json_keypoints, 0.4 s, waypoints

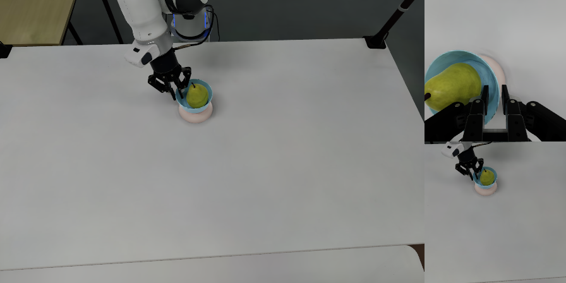R 547 3 88, 19 23 -96, 13 -97 -20, 23. Camera 1025 110 755, -43 1 -90, -2 100 2
{"arm": {"points": [523.8, -24.2, 202.6, 543.8, 23.5, 92.3, 549.4, -17.8, 83.7]}}

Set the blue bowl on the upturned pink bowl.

{"arm": {"points": [515.8, -45.3, 254.3, 535.5, 2.8, 144.0, 541.1, -39.1, 135.2]}}
